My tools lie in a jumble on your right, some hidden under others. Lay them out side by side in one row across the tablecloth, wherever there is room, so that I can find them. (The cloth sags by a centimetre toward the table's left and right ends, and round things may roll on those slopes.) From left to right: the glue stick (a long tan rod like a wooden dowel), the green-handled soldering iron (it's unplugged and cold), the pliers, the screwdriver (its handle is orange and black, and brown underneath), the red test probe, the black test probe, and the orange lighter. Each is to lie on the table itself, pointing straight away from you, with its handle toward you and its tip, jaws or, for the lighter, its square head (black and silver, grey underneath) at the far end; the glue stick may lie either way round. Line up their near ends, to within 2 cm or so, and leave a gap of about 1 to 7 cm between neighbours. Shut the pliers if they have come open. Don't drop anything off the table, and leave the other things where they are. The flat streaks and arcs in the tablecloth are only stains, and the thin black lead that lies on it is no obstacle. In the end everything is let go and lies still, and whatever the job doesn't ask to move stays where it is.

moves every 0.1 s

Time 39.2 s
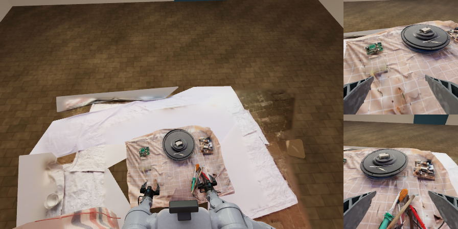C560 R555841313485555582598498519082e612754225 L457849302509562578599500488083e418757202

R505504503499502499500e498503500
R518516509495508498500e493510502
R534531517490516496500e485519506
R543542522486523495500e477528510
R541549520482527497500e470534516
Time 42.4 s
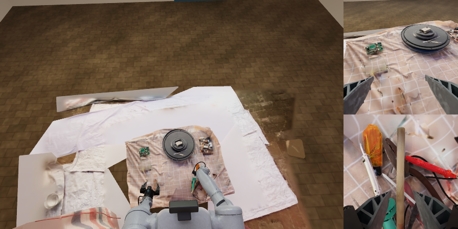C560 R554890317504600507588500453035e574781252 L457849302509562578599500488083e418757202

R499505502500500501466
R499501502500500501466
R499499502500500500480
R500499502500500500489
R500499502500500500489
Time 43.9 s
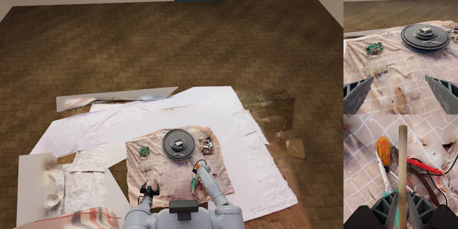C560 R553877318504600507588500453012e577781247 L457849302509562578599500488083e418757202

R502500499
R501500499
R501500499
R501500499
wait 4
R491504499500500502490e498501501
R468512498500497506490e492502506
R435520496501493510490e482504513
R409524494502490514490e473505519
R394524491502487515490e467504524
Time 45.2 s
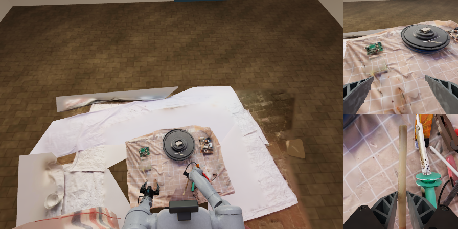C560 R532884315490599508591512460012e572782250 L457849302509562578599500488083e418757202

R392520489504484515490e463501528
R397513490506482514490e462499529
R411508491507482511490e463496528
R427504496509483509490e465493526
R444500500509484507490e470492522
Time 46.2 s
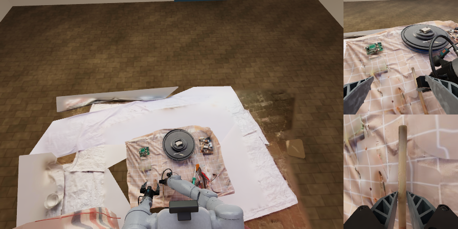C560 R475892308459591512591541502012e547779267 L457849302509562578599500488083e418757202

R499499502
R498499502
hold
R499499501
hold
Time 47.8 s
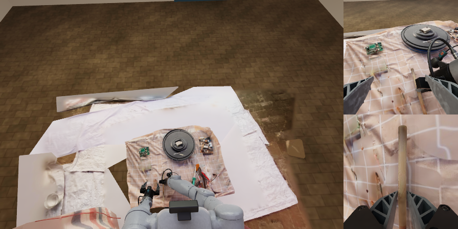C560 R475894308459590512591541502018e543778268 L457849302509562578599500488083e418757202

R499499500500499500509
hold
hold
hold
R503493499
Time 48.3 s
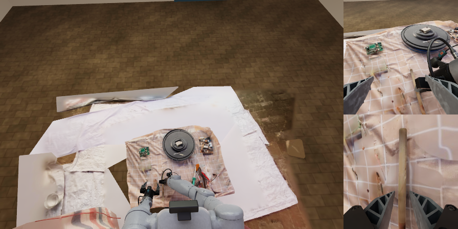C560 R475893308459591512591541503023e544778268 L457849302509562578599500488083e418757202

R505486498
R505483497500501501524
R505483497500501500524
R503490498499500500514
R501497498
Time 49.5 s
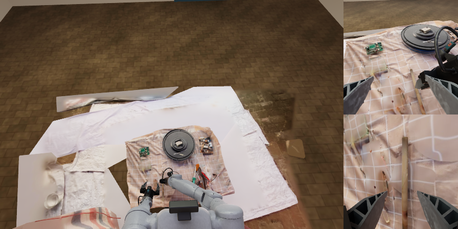C560 R477886308460591512591540502046e554780265 L457849302509562578599500488083e418757202

R562510496494508489500e530503488
R589510494492510485500e541502483
R604504494492510483500e548499479
R609497494494509482500e549495478
R603490495495508482500e545492479
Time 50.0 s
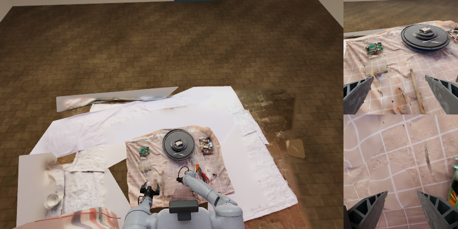C560 R523887307489599505598512483046e574780258 L457849302509562578599500488083e418757202

R585488495496506485500e536492483
R554490498498503491500e523493489
R524496498500501496500e511497494
R506499498
R501500498
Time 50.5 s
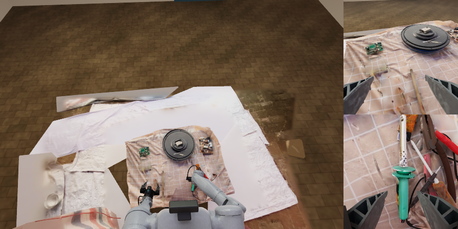C560 R541884308500600504598501479046e583778254 L457849302509562578599500488083e418757202

hold
R502500499
R502500499
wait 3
R500509499
R500517498501500500500
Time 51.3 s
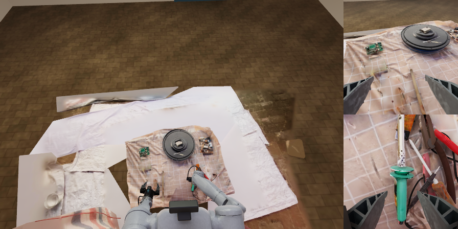C560 R542887307501600504598500479046e583778254 L457849302509562578599500488083e418757202

R499520499
R498520501
R498515503
R497510503
R497504503501500500460
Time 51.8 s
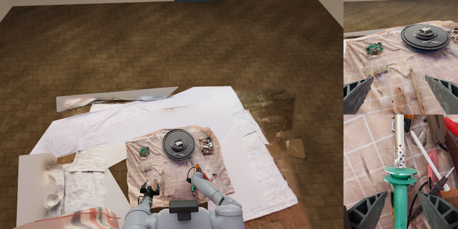C560 R542894307501600504598500479046e578779256 L457849302509562578599500488083e418757202

R498501502501499500460
R498500501500499500468
R498500501500500501476
R498500501500500501476
R498500501500500501476
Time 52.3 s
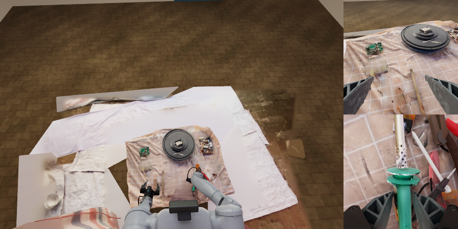C560 R542894307501600505598500479026e579779256 L457849302509562578599500488083e418757202

R498491501
R499482501
R501478501
R502479500
R501487500
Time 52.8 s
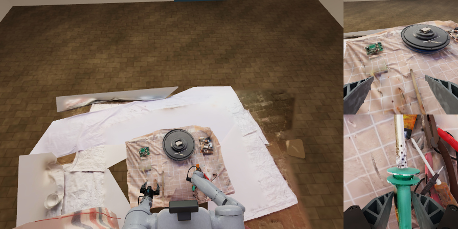C560 R541887307501600505598500479026e582778254 L457849302509562578599500488083e418757202

R501495500
R502500499
hold
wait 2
R488503497499499501490e494502502
R453509487498497504490e480506508
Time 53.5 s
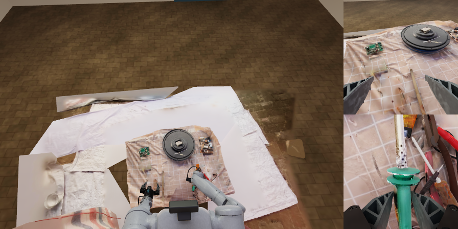C560 R538887305500600504598501480026e580778254 L457849302509562578599500488083e418757202

R411512478498493508490e462510516
R385509474499489510490e449509521
R388503477501488509490e445505522
R407497485503489507490e451501519
R440495493503492504490e467499513
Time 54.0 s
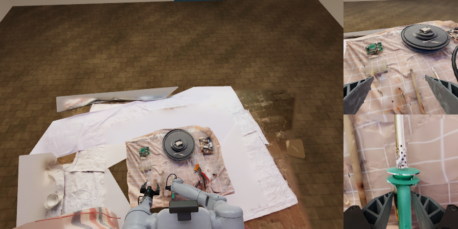C560 R493890292487599502599513495026e560781261 L457849302509562578599500488083e418757202

R473496499502496502490e485499507
R493498502
R499500502
R500500502
R499499502
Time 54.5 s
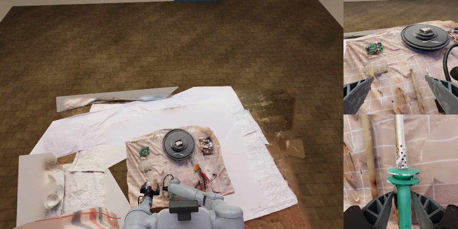C560 R489890292486599503599514498026e557781263 L457849302509562578599500488083e418757202

R499499502
hold
hold
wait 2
R499504500
R500508500
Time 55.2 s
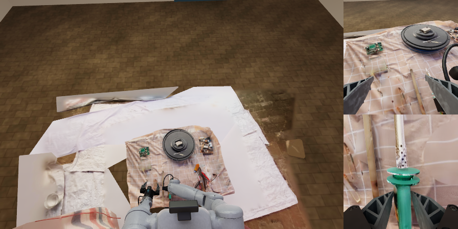C560 R489890292485599503599515498026e557781263 L457849302509562578599500488083e418757202

R500509500
R500507500
R500505500
R500505500
R500503500500500500514
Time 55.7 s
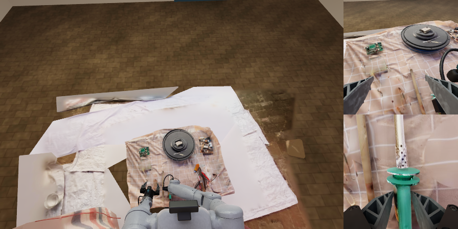C560 R489894292485599503599515498026e554781263 L457849302509562578599500488083e418757202

R500501500500500500512
R500500500500500500510
hold
hold
hold
R501493500
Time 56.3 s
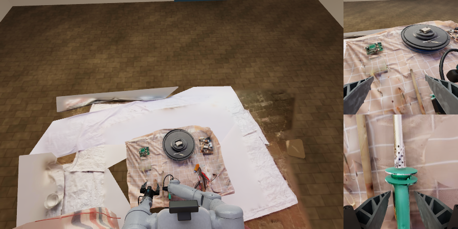C560 R489893293485599503599515498036e554781263 L457849302509562578599500488083e418757202

R502485500
R503480498500500500495
R504478497500500499495
R503479498
R501481498
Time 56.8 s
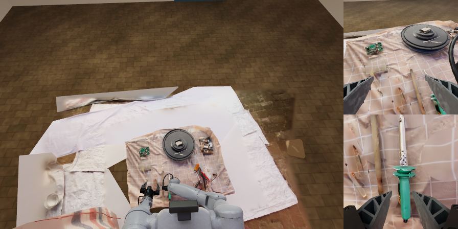C560 R489883293486599504599514498032e561781262 L457849302509562578599500488083e418757202

R502490498
R502498498
R503501498
R502501498
R502501498
R502501498
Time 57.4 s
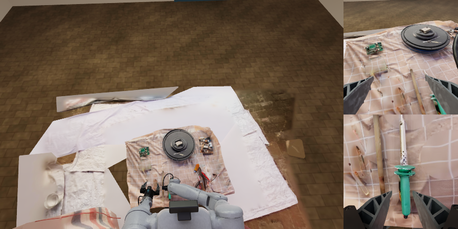C560 R489881293486599504599514498032e562781262 L457849302509562578599500488083e418757202

R502501498
hold
hold
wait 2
R514504502499506500500e508500495
R552512506499520497500e526500484
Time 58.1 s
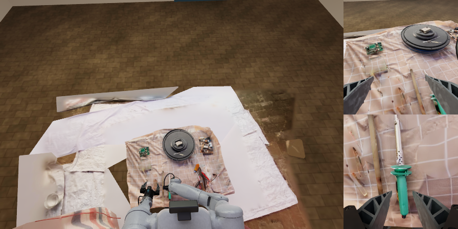C560 R494882294486599504599514490032e566781260 L457849302509562578599500488083e418757202

R601520509500535492500e547497471
R637520506501541488500e558491463
R640511502502537486500e555486464
R602503499502524489500e538487476
R545500498501510495500e517493489
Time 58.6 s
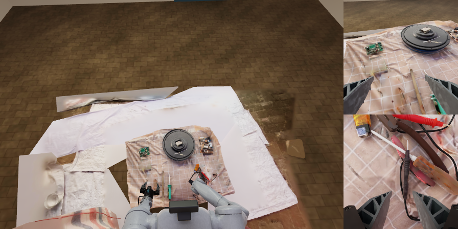C560 R547887298507599510580500440032e586777248 L457849302509562578599500488083e418757202

R509500499
hold
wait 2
R499506501
R500512501
R501514502
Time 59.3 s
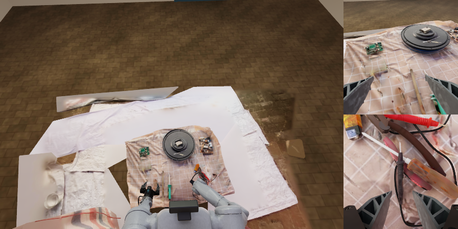C560 R548890298508599510579500439032e586777248 L457849302509562578599500488083e418757202

R500514503
R500512503
R500509503
R499505502501499500468
R499501502501499500468
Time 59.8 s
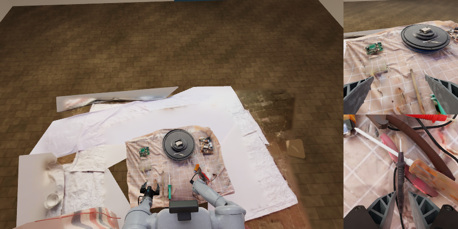C560 R548895299508599510579500439014e583778249 L457849302509562578599500488083e418757202

R499500501500500500482
R500500501500500500492
R500500501500500500492
R500500501500500500492
R500491501499500501492
R499483500497500503492
R501478501494500505492
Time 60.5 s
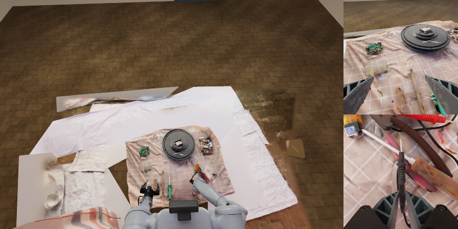C560 R547890299504600506579500439009e586777250 L457849302509562578599500488083e418757202

R503478499491500507492
R504486502495476504492
R505495505500453500492
R504499502500452499492
R504499503500460499492
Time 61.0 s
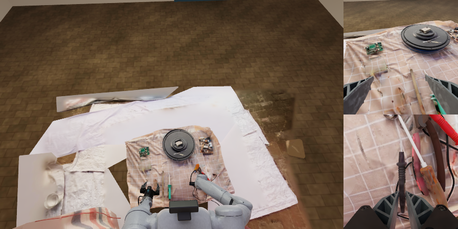C560 R547886298499600499600501492009e592773256 L457849302509562578599500488083e418757202

R505499504501479499492
R504500503501495499492
R502500501
hold
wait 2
R502506482497499500492e501500496
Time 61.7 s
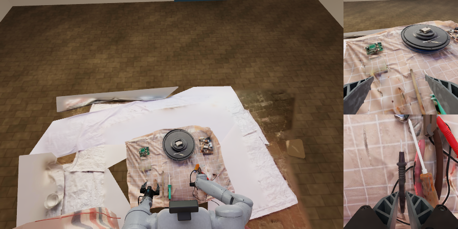C560 R548886298500600500600500503009e593772258 L457849302509562578599500488083e418757202

R504518449491500500492e502501489
R504521437489500500492e501502486
R504512461493500500492e501501491
R502503489
hold
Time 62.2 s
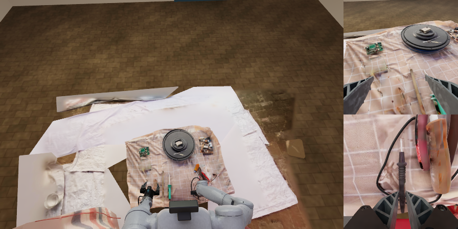C560 R549892282500599490600500503009e594772255 L457849302509562578599500488083e418757202

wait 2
R500503500501501500492
R500506500502501500492
R499507499
R498507498
R498506499
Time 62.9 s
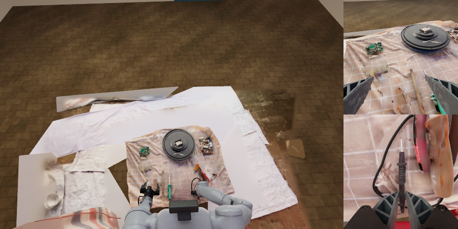C560 R550894282500600491600500502009e593773254 L457849302509562578599500488083e418757202

R498505500
R498503501501500500514
R498501501501500500512
R498500500500500500509
hold
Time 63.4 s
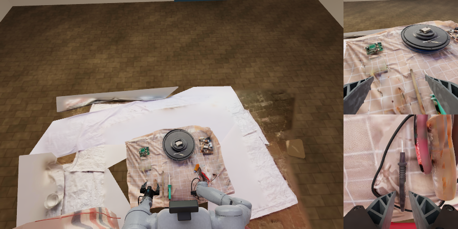C560 R550895282500600492600500502020e592773254 L457849302509562578599500488083e418757202

hold
hold
R499492500
R500485501
R501481502500500500528
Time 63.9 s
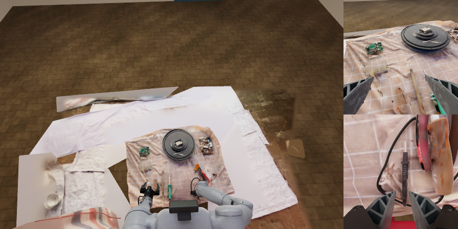C560 R549892282500600492600500502026e594772254 L457849302509562578599500488083e418757202

R502481501500500500528
R501489500500500500516
R502496500
hold
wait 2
R503499503500497500500e503498503
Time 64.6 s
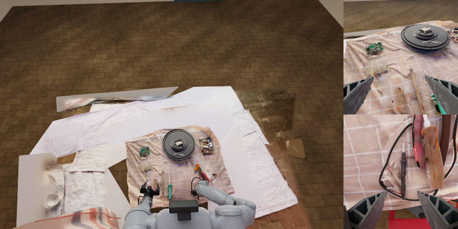C560 R549888282500600492600500502047e596771253 L457849302509562578599500488083e418757202

R511494510498490501500e507493512
R521489518496483501500e512487521
R533484524496481498500e514483526
R535483522495483497500e513482524
R526487516497489498500e510487516
